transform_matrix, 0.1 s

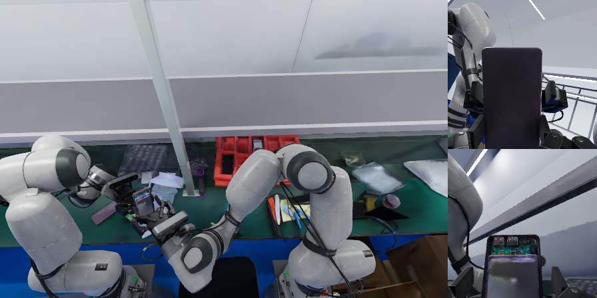R 222 232 366, 77 63 15, 63 -67 -39, 89. L 207 238 328, -57 -73 37, -63 68 37, 65. Camera -126 -64 1104, 62 -1 -78, -3 -100 -1
right matrix: 0.140 0.628 0.765 0.222 -0.394 -0.673 0.625 0.232 0.908 -0.390 0.153 0.366; gripper: 0.089
left matrix: 0.521 -0.633 -0.572 0.207 0.025 0.681 -0.732 0.238 0.853 0.367 0.371 0.328; gripper: 0.065

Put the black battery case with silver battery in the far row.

right matrix: 0.134 0.624 0.770 0.218 -0.389 -0.681 0.620 0.229 0.911 -0.383 0.151 0.360
left gripper: 0.025
